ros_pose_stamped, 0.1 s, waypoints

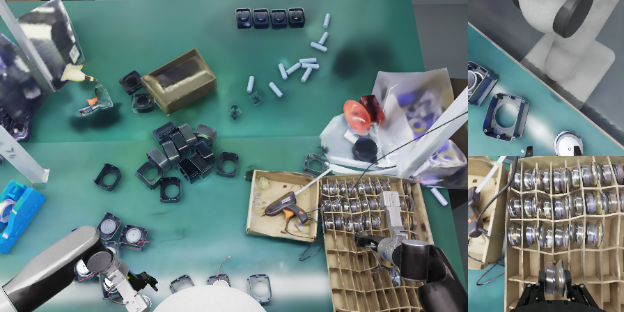R 355 -426 117, 44 9 -89, -1 -99 -11, 26. L 217 198 76, -30 -33 -90, -66 75 -6, 57. Camera 76 -25 1269, 43 -3 -90, -3 -100 2
right_pose: {position: {x: 0.3550, y: -0.4259, z: 0.1168}, orientation: {x: -0.973, y: 0.017, z: -0.224, w: 0.051}}
right_gripper: {position: 0.0259}
left_pose: {position: {x: 0.2166, y: 0.1979, z: 0.0759}, orientation: {x: 0.338, y: -0.913, z: 0.108, w: 0.202}}
left_gripper: {position: 0.0574}

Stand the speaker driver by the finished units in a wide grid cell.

right_pose: {position: {x: 0.3589, y: -0.4320, z: 0.1148}, orientation: {x: -0.975, y: 0.009, z: -0.220, w: 0.027}}
right_gripper: {position: 0.0103}
left_pose: {position: {x: 0.2131, y: 0.2180, z: 0.0739}, orientation: {x: 0.322, y: -0.927, z: 0.078, w: 0.178}}
left_gripper: {position: 0.0571}
